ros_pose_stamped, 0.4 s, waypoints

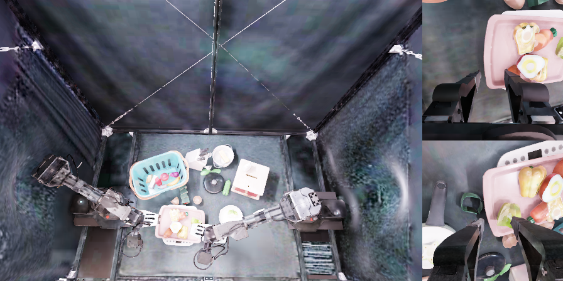R -118 32 122, 5 26 -96, 21 94 26, 32. L -73 256 117, -2 -26 -97, -8 -96 26, 32. Camera -217 32 1245, 44 -2 -90, 1 -100 3
right_pose: {position: {x: -0.1181, y: 0.0322, z: 0.1218}, orientation: {x: 0.109, y: 0.985, z: 0.133, w: 0.009}}
right_gripper: {position: 0.0317}
left_pose: {position: {x: -0.0732, y: 0.2564, z: 0.1170}, orientation: {x: 0.991, y: -0.039, z: -0.004, w: 0.130}}
left_gripper: {position: 0.0322}

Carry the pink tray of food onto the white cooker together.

finished: true
